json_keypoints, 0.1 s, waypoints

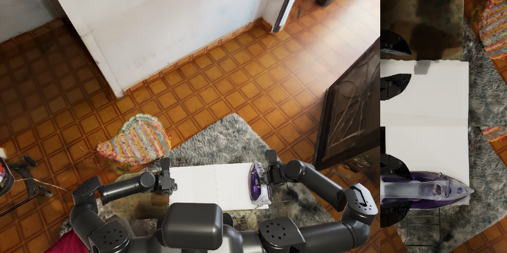R 265 -378 139, 0 3 -100, -3 -100 -3, 39. L 272 125 74, 0 0 -100, 2 -100 0, 36. Camera 68 -5 1410, 40 0 -92, -5 -100 -2
{"right": {"points": [265.2, -381.0, 258.9, 265.7, -348.6, 139.7, 264.1, -407.3, 138.2]}, "left": {"points": [271.3, 124.9, 194.0, 272.4, 96.5, 74.1, 271.1, 152.8, 73.9]}}

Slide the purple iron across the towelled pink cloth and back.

{"right": {"points": [265.8, -389.6, 257.4, 266.3, -379.3, 137.4, 265.6, -399.2, 137.4]}, "left": {"points": [271.7, 125.7, 194.1, 272.4, 97.4, 74.2, 270.9, 153.1, 74.0]}}
